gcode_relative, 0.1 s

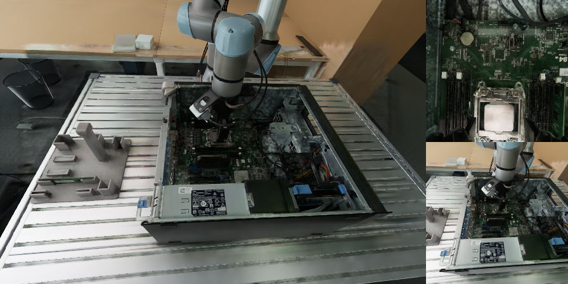R 332 -41 53, -2 0 -100, 100 -2 -2, 66. Camera 740 -135 511, -62 12 -77, 9 99 8

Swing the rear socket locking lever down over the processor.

G91 G1 X0.2 Y0.7 Z-1.4 A0.0 B0.0 C0.0 S65.8
